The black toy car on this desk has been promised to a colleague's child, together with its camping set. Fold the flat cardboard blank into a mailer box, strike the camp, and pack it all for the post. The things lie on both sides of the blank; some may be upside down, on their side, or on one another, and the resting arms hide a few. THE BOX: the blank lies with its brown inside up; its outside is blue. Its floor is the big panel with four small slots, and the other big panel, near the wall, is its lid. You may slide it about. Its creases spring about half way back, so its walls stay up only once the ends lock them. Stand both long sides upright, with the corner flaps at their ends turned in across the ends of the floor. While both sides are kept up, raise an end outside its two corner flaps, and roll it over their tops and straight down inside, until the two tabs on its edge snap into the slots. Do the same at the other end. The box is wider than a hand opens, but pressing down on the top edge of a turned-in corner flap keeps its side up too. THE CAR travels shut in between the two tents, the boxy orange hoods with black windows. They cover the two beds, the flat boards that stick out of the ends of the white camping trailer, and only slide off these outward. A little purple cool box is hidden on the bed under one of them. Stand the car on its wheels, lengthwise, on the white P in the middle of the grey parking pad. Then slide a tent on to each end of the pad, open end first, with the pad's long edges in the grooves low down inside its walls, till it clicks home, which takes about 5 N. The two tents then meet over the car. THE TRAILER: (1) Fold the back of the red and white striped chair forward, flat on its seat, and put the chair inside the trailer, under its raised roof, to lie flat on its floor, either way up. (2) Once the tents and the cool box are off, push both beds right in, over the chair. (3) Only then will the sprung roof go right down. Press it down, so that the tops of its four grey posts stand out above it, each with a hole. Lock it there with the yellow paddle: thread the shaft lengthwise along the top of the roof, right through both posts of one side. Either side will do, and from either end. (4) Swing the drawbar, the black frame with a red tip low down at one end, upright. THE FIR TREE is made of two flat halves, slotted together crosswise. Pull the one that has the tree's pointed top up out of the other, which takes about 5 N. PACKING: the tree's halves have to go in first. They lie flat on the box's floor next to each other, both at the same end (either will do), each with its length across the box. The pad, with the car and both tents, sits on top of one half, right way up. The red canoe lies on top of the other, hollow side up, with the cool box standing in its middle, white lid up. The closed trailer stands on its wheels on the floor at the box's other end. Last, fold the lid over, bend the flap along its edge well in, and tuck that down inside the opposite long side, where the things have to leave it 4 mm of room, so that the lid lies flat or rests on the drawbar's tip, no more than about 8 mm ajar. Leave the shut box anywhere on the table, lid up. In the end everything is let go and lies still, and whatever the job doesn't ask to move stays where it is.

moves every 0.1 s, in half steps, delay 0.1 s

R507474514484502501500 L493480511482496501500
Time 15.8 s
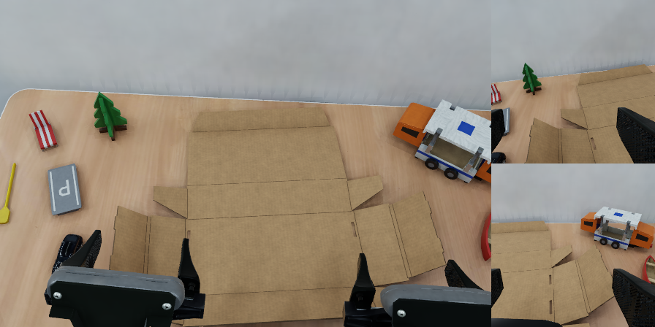C556 R548627302508533594600501492100 L469624307504527596599511493099

R514448525468504500500 L485458521464492500500
R531428546460510501500 L473442540454484499500
R546426561458514501500 L460440555452480497500
R569444574456520503500 L441458570451472493500
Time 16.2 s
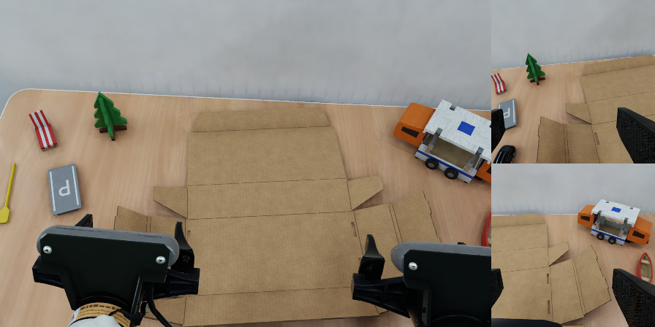C556 R549622305509546588599501490100 L468619310501543590599510494099

R582458581454522505500 L427470579449470491500
R602478585455524509500 L405488583451466485500
R618494586455528511500 L387502584453462481500
R645518576455532513500 L361524576454458477500
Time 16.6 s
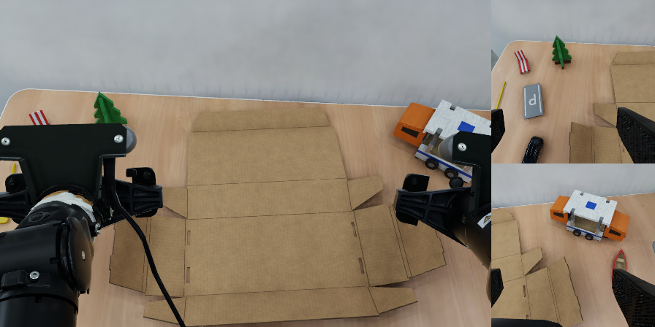C556 R564614320518571568597500474100 L453613324486570570599507513099

R661534567457534515500 L340540567456456473500
R615526538470522508500 L390532539471470480500
R559512516486510503500 L449516517487486489500
R520500503 L492502507498498496500
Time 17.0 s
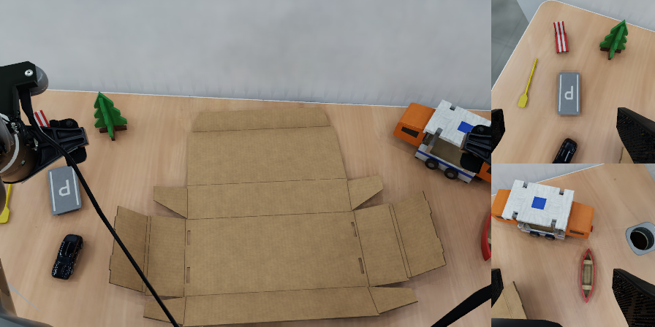C556 R586619330521585548591500459100 L430619333482586548594501533099

R508494501 L502498506
R508494501 L502498506
R508494501 L500498506
R506494502 L502498504
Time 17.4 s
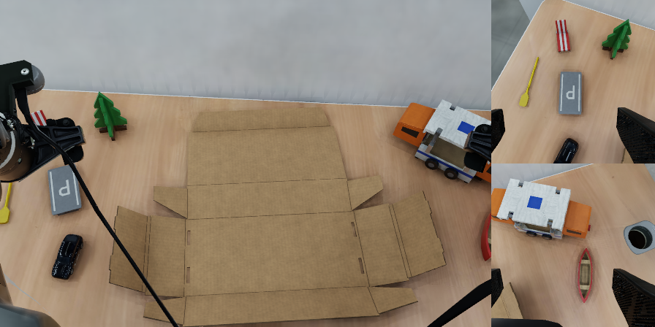C556 R586620330521586547591500459100 L430619333482586547594501534099

R504498500
hold
hold
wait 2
R463536523485480515466 L539536511487514483467
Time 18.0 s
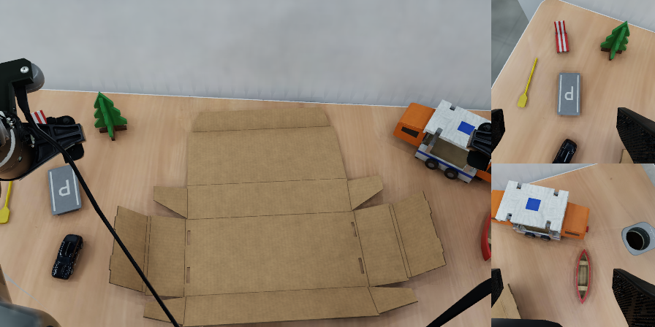C556 R587619330522586547591500458100 L430619334483586548594500534099

R429572545470460530466 L578574521474530468467
R402596559461444545460 L608600527465542454460
R386602564461440553464 L618606526463546450464
R384600562466440556460 L618604524464546446460
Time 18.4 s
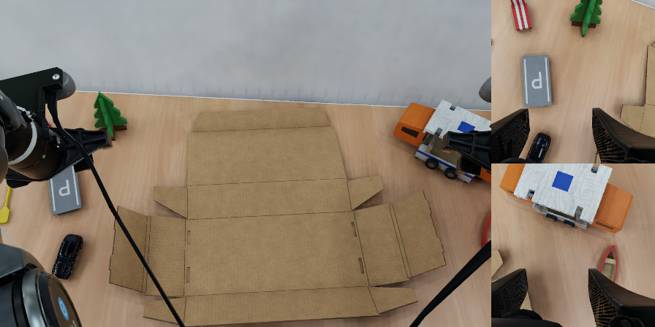C556 R579631336499594533597509478048 L441631337506593535597486520048

R384596562472440558461 L618602524466544444461
R418560540483460541476 L581564515479530463476
R451524519494478524495 L544528505491516481496
R474498506501492510500 L518502499498506494500
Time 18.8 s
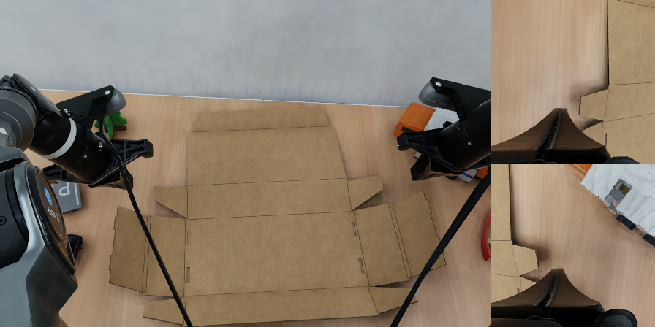C556 R565646345468594514595532501000 L456645341535592516593464506000

R488492505 L508498499
R488492503 L506498498
R488492503 L508500497
R490494503 L506500498
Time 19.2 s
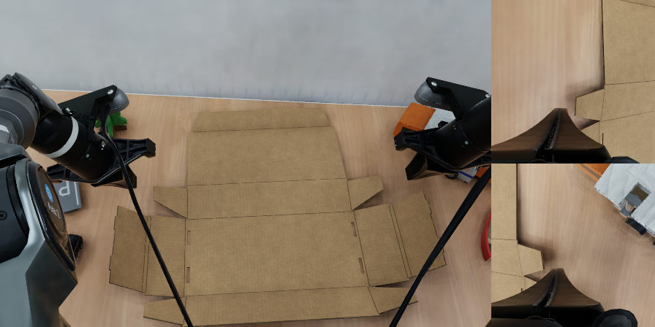C556 R563646346465593513594535504000 L457646341537592515592462504000

R492496501 L504500498
R496496500
R498496498
hold
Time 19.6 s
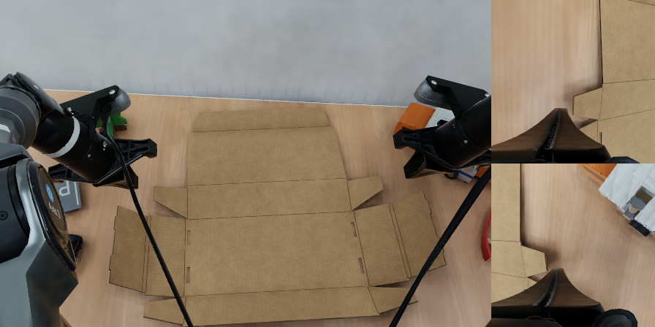C556 R563645346464592514593536504000 L458646341537592515592462504000

hold
hold
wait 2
R490526503504500502500 L506524502
R483550509510500501500 L510546505502498500500
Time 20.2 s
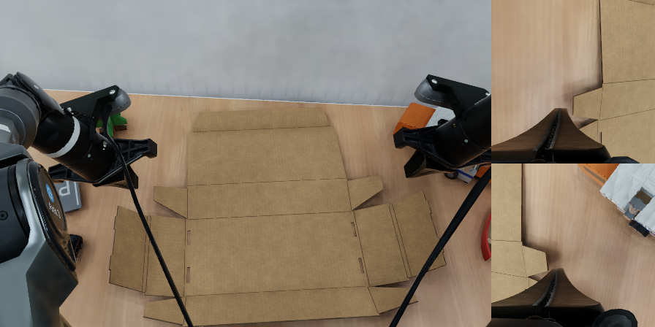C556 R562645346464592513593536504000 L458646341537592514592462504000

R477568514514500501500 L515566507
R479574521518500499500 L515574507
R481554517514502499500 L517550507
R481532511508502499500 L518526505500498502500
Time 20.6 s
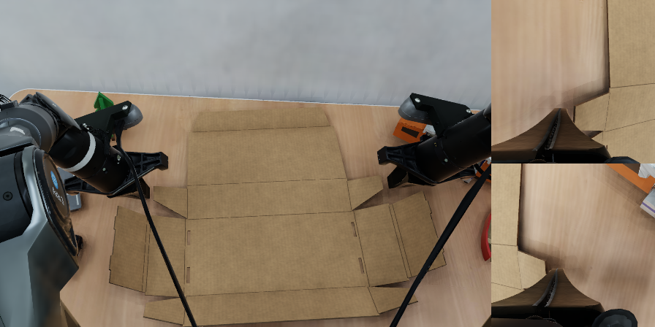C556 R558654346462590519592537508000 L461655341538591515592461504000

R480502503496502498500 L520498503
R478482497486502499500 L524482496
R474472494484502497500 L528472494
R467466490482500497500 L534466492
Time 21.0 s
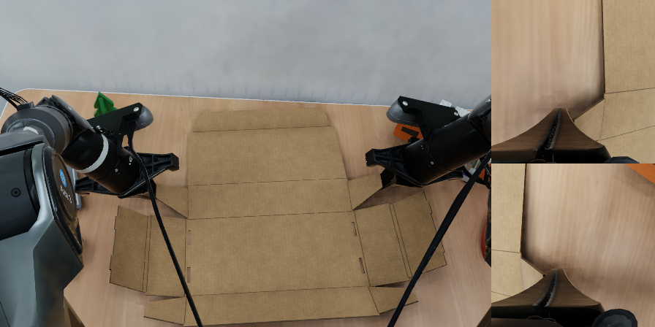C556 R554655347462591518593537506000 L465655342538591515592461505000

R463470490488500499500 L539468489
R461474491492500499500 L541474487
R462482495 L542482491
R460486497 L542486493
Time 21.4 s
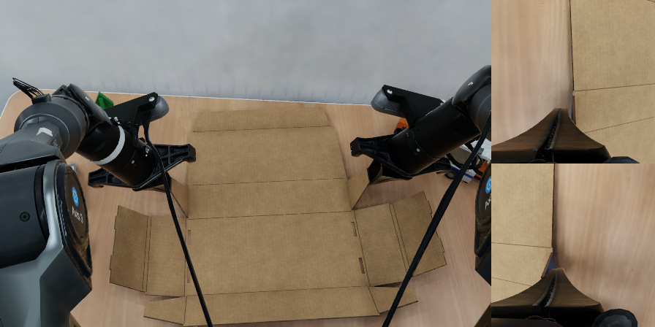C556 R547650346462592513592538505000 L472650342538591516592461505000

R489468485 L515464481
R516446473 L486440469
R535458450 L470454446
R546482433498504496500 L465478428
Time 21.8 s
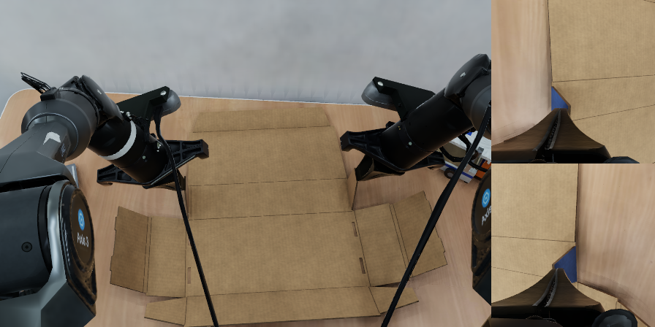C556 R544643343461591512592538505000 L475644339538591515592461505000

R547504423 L464500416
R545516417 L468510410
R545516419 L468512410
R547516421 L468512412
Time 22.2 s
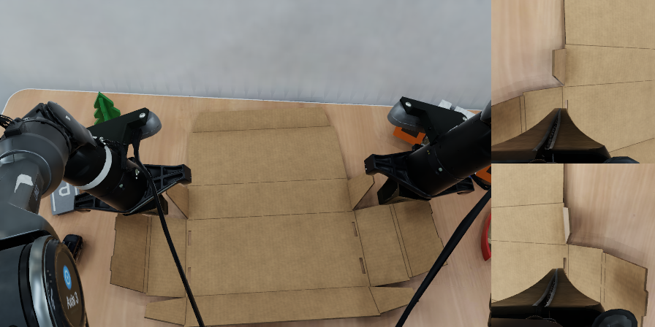C556 R550642331461591512592539503000 L470642326538591515592461506000

R537512447 L476508437
R534512446 L478508437
R538512437 L475508430
R543514423 L472512414
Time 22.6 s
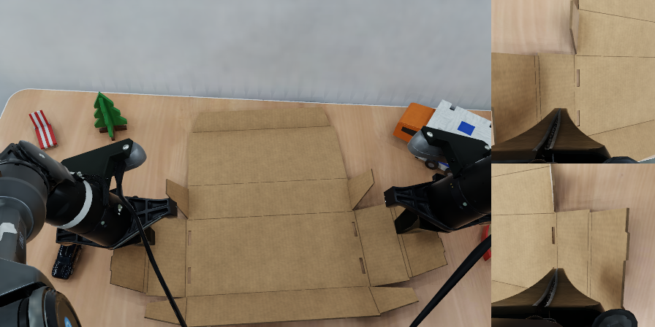C556 R554643321461591512592539503000 L467643317538591516592460506000

R534512444 L480510435498502502500
R532514442 L479512433
R531518432 L479514427
R533520424 L479516419
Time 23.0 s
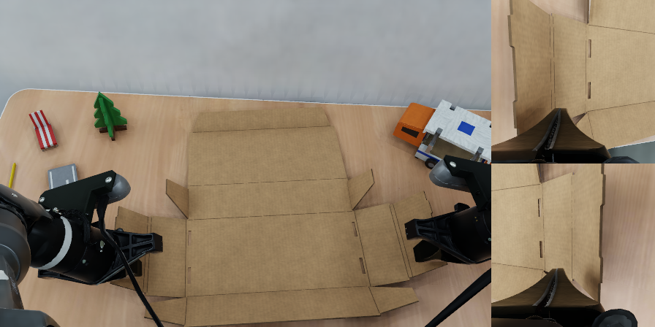C556 R559644312462591514592538503000 L464644306539591516592460506000

R514542441496496498500 L496540438
R495564462496496498500 L511564459498504502500
R491564479 L514562477
R491544491 L513540491
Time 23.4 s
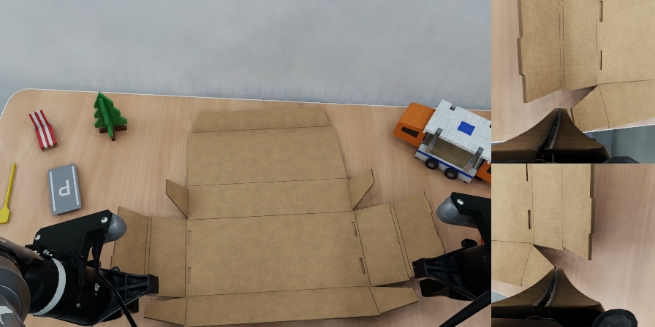C556 R560649301461591512592539504000 L463649296539591515591460505000

R488522499 L516518499
R478498507 L522496507
R475484512 L525482512
R469474514 L529474516
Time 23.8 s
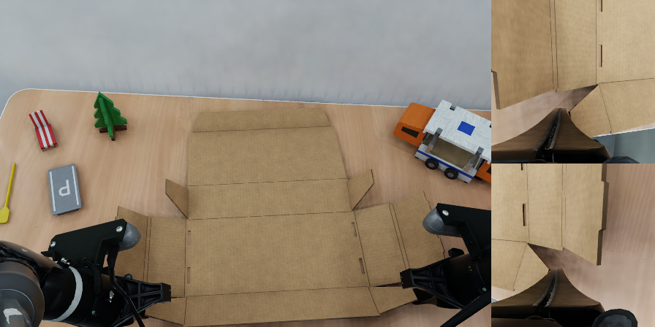C556 R558654300462592512593537506000 L466654295538591515592461504000

R465472514 L533468518
R461474511 L537470516
R459476511 L541474513
R457480509 L543480513
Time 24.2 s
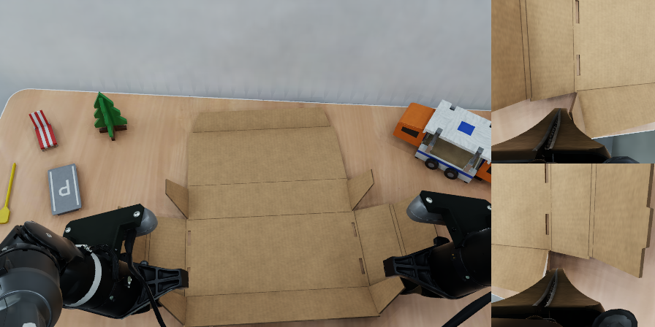C556 R552649303464592512593536505000 L472649298537592515592462504000

R454486507 L543484513
R470492504 L529488510
R492468501 L503462508
R510442497 L482434507
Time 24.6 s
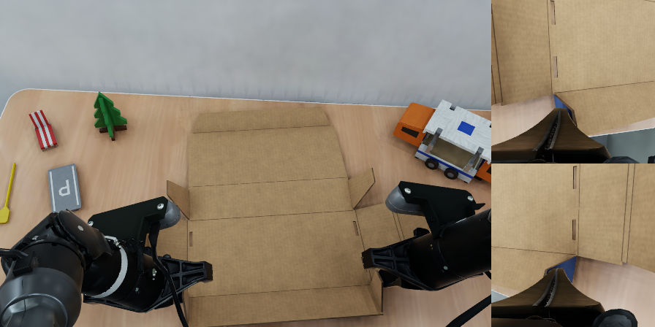C556 R546647304464592512593536506000 L478647298538592513592461505000

R514450499 L482444503
R512472497 L486472497
R510494497 L490494497
R510500497 L490498499
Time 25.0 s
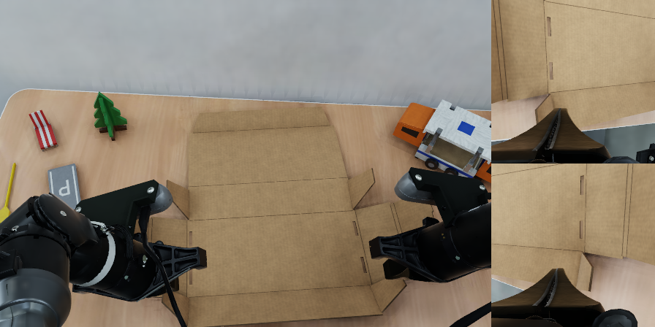C556 R546639304462592512592538505000 L477639300539591515591460505000

R510500499 L490498501
R510500499 L490498501
R508500501 L492498501
R506500502 L496500500
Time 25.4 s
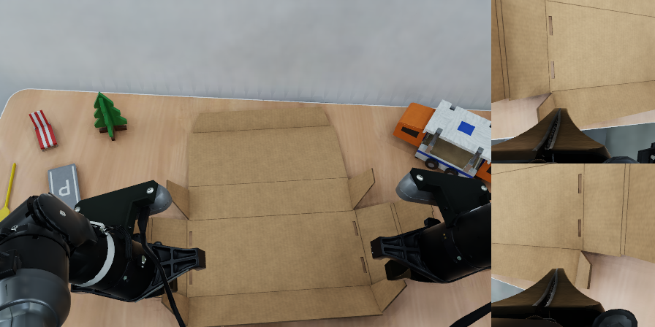C556 R547639304463592512593537504000 L477639299538591515592461505000

hold
hold
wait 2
R483498491509468491514 L496502534509534509514
R467494482521436483508 L493502569519570519512
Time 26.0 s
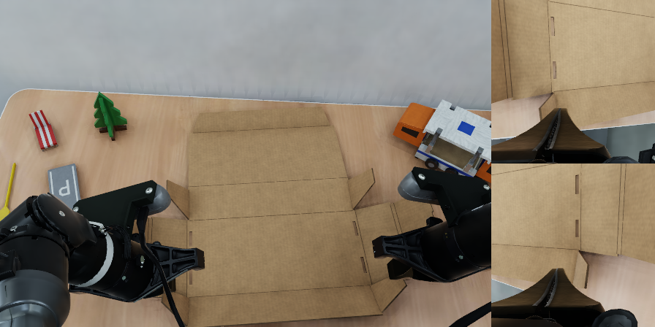C556 R547639304463592512593536505002 L476639300537592515592462503002

R454490475528408476508 L490504593528596522519
R450492469530400474500 L489508601530604524511
R452494467528398474510 L489510599528608522517
R454494467526398474507 L490510597526610522513
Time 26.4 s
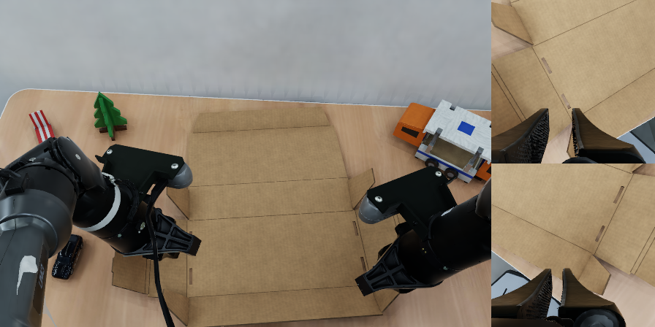C556 R540637300470595509583522552013 L474639314534594509585474455025

R454496469526396474514 L490510595523610520518
R456500469528396472512 L490510595521610519512
R462510470538410469506 L490510595521610517517
R468518476546424469500 L490512591517612515513
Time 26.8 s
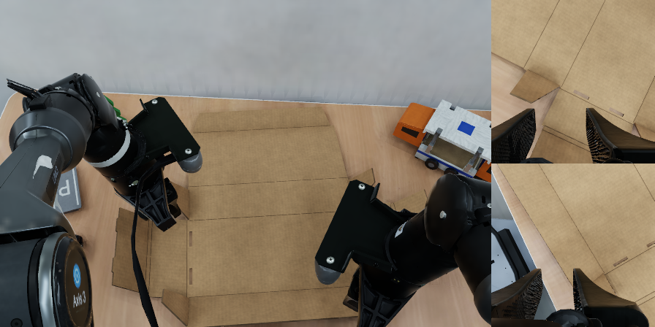C556 R532636294479597507542502591029 L472640331527596505545492411048

R479530481560446470500 L498512554509578509506
R483538487570462473500 L501510522502542504500
R497546484558480474500 L506510498496516500500
R498534498557490484500 L508508493496508500500
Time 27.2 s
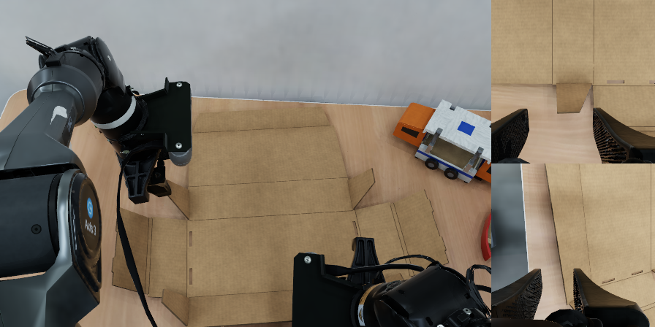C556 R529641289492595532506469595030 L470641341523597503508501400057

R495516510546496497500 L506508496496504500500
R500522500536500496500 L506508496
R502524498538498493500 L506506496
R504516502536500496500 L504504498
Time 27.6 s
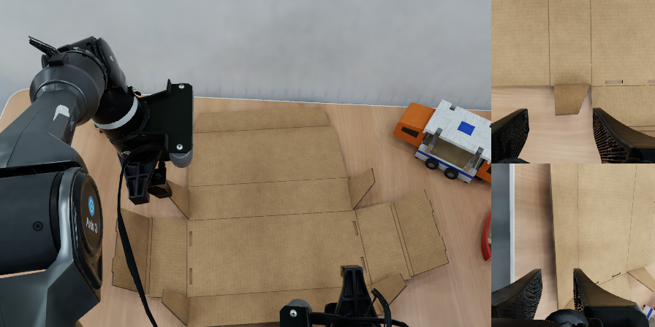C556 R528646288494584554497446584030 L471641340523597501506500400057

R505504512526502500500
R505500510514502501500
R504502506
R506504504
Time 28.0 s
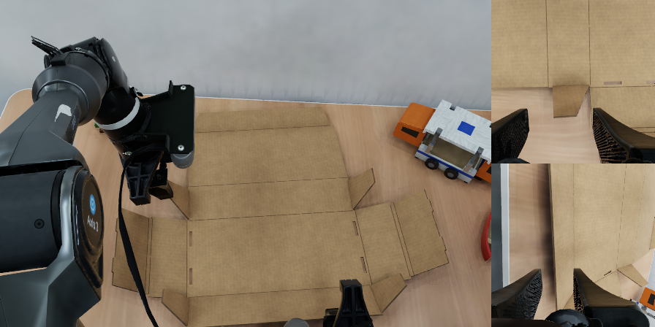C556 R527647289494577563498436577030 L471641340523597500505499400057

R506504504
R506504504
R504502502
hold
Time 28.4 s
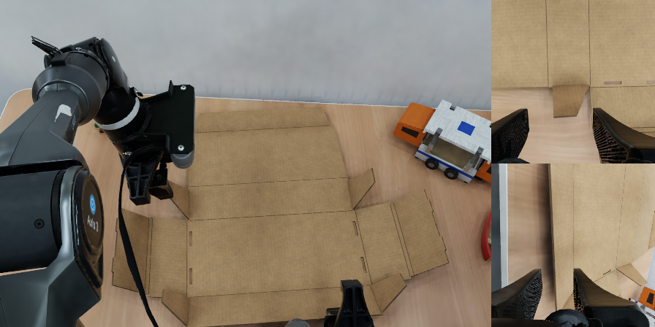C556 R528647289495577564497436577030 L471641340523597500505499400057

hold
hold
hold
R501518516
R500536530
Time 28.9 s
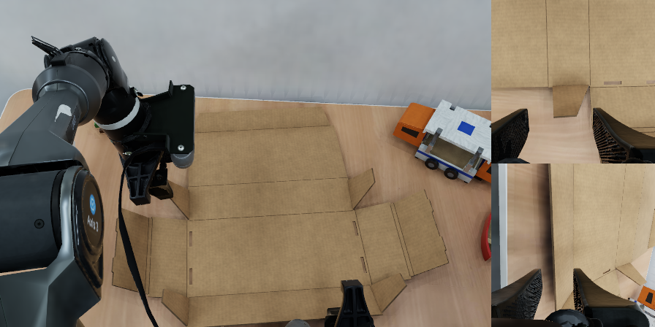C556 R529647289496576565497435576030 L471641340523597500505499400057

R497550538
R487554539496492504500
R484536523496492506500
R484518507496494506500
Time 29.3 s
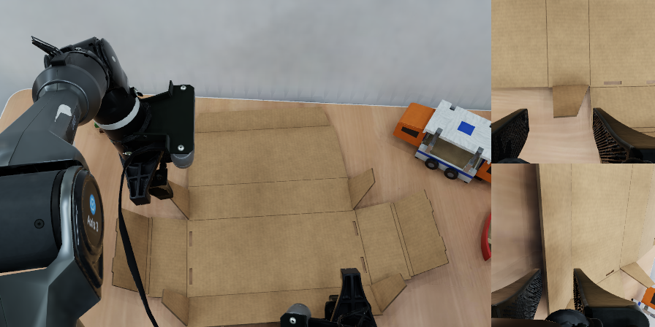C556 R530654296498575566496434575030 L471641340523597500505499400057

R488506499496496506470
R494504498496500504470
R496502496496500502485
R495506492494500502495
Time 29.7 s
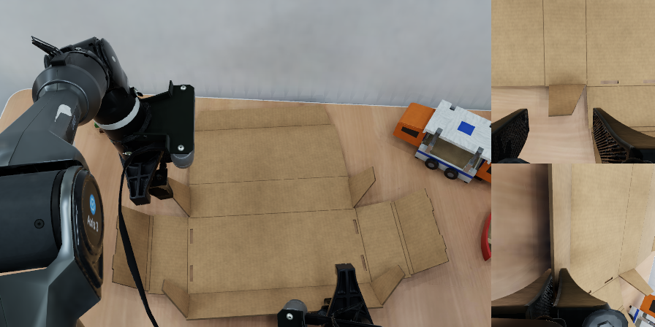C556 R529654298496574567495433574005 L471641340523597500505499400057

R497512488492498503500
R497512488492500505500
R497512488492500503500
R496502498488498503497
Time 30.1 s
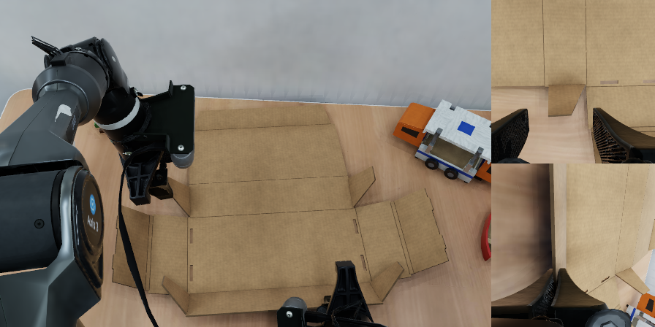C556 R529654298496574567496433574004 L471641340523597500505499400057

R494490506482498503497
R493488511468498502497
R491486515460498503497
R491486515456498501497
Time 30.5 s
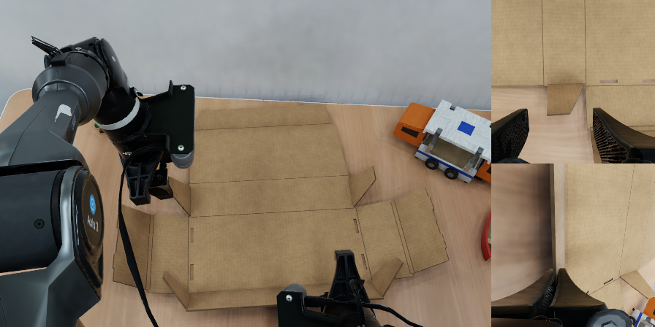C556 R529653300497581559495441581003 L471641340523597500505499400057

R493490515452498499498
R493494511450498499498
R495494508450498499498
R495496508450498499498
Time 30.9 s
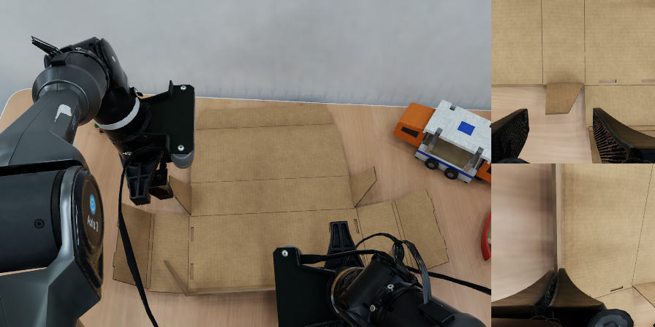C556 R529651303498593536495464593003 L471641340523597500505499400057

R494498506450498499498
R494504504456498499498
R496510500460498501498
R496516496474498500498
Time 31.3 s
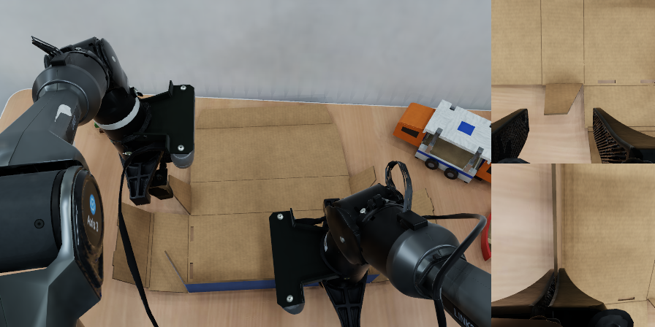C556 R528651305500599511495489599003 L471641340523597500505499400057

R498522494484498501498
R497526492490498501498
R496522494492498503498
R496520494494498502498
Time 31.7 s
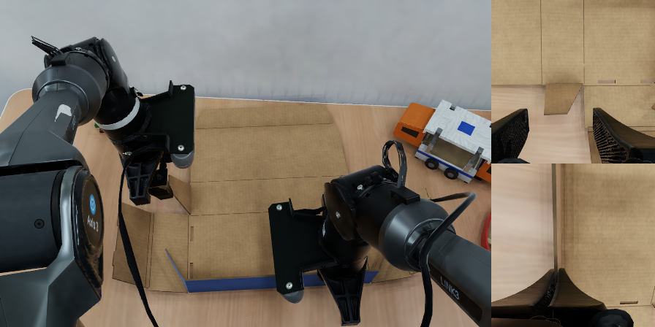C556 R528650306500600505495495600003 L471641340523597500505499400057

R496520494494498502498
R495520492
R496520494
R496520494
R495520492
R495520492
R496520494 L502522504
R495520492 L507542510
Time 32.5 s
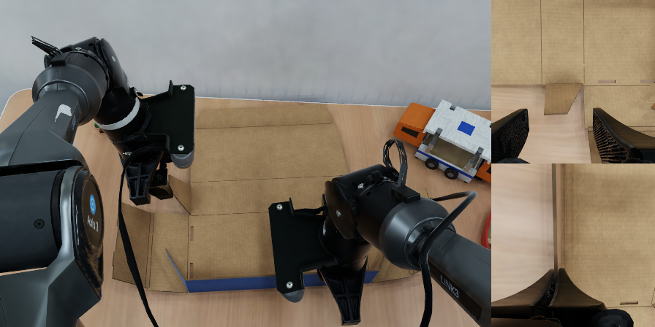C556 R528650306499600505495495600003 L471642340523597500505499400057

R495520492 L504550502
R496520494 L501550490
R495520492 L501526482
R495520492 L502506476
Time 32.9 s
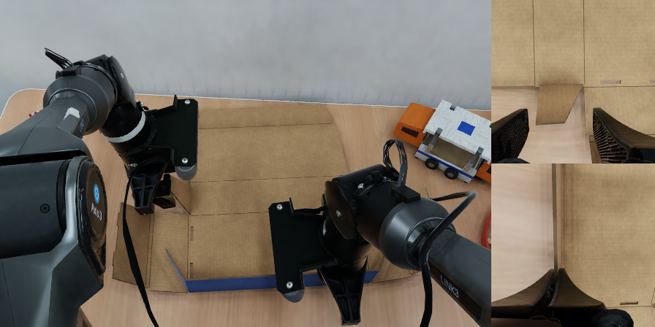C556 R528650306499600505495495600003 L471648340522597499505498400057

R496520494 L503488478
R495520492 L504480474
R496520494 L504478468
R496520494 L503480462
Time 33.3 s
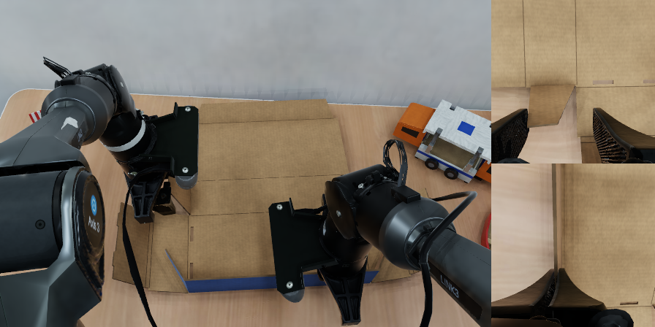C556 R528650306499600505495495600003 L471648337522598501504500400057

R496520494 L503484458
R495520492 L505488454496498496500
R495520492 L505492452494498496500
R496520494 L505494450494498496500
